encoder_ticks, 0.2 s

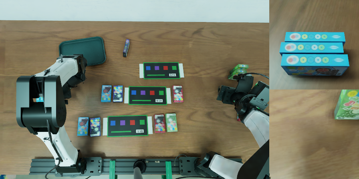R joints -31 83 34 0 -14 -18, 319 -402 78, 67 -14 -73, -16 -99 3, 81. L joints 0 119 73 -65 -52 -113, 299 391 78, -21 80 -56, 97 25 -1, 89. Camera 65 32 799, 33 -1 -94, 0 -100 1
1690,2993,2435,2048,1888,1843,81,2046,3400,2877,1313,1455,762,89

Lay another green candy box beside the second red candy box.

1607,3009,2402,2152,1772,1794,82,2046,3400,2877,1313,1455,762,90
